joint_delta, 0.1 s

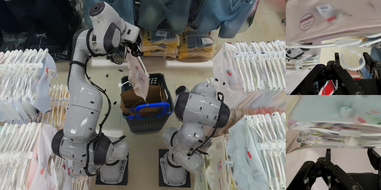R joints -51 0 32 -161 -64 147 123, 310 -372 649, -10 -47 -88, 99 6 -14, 69. L joints -10 -29 0 -106 -20 95 58, 413 35 1214, 25 -39 -89, 94 34 11, 47. Camera -260 -13 1983, 48 2 -88, 3 -100 -1

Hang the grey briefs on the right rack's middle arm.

R501507499504491494514499 L500500500500500501500470
